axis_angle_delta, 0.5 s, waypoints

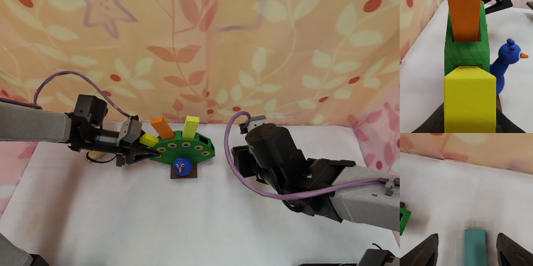R 291 -117 87, 67 21 -72, 22 -97 -8, 49. L 300 118 84, -2 -94 -33, -100 -1 10, 27. Camera 53 3 574, 52 -1 -86, -1 -100 0

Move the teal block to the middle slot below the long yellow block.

right position: 0.0 0.0 -1.7; rotation: -0.75 -0.43 0.49 2.5; gripper: 5.0
left position: 0.0 0.0 0.0; rotation: -0.02 0.96 0.29 0.1; gripper: 0.0
